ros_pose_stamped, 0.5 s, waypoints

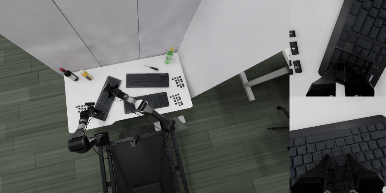R 425 165 28, 41 45 -79, 74 -67 1, 30. L 238 322 60, 16 3 -99, -11 -99 -5, 14. Camera 49 -102 1230, 20 -4 -98, -19 -98 0
right_pose: {position: {x: 0.4249, y: 0.1653, z: 0.0278}, orientation: {x: -0.864, y: -0.387, z: -0.297, w: 0.128}}
right_gripper: {position: 0.0304}
left_pose: {position: {x: 0.2377, y: 0.3223, z: 0.0600}, orientation: {x: -0.995, y: 0.057, z: -0.077, w: 0.021}}
left_gripper: {position: 0.0138}

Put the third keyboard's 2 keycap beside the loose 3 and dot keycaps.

right_pose: {position: {x: 0.4220, y: 0.1682, z: 0.0515}, orientation: {x: -0.859, y: -0.385, z: -0.309, w: 0.136}}
right_gripper: {position: 0.0313}
left_pose: {position: {x: 0.2349, y: 0.3455, z: 0.0569}, orientation: {x: -0.911, y: -0.408, z: -0.063, w: -0.003}}
left_gripper: {position: 0.0086}
